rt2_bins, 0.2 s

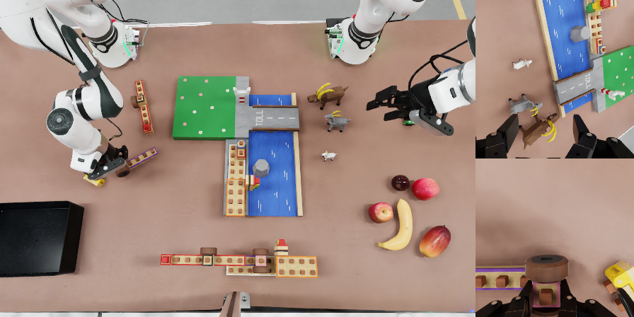R 527 -423 50, 3 2 -100, 51 -86 0, 32. L 468 417 333, -19 -44 -88, -21 -85 47, 68. Camera 855 34 1047, -33 -1 -94, 0 100 -2

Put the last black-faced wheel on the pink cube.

0 126 127 124 128 128 128 255 128 128 128 128 128 128 63
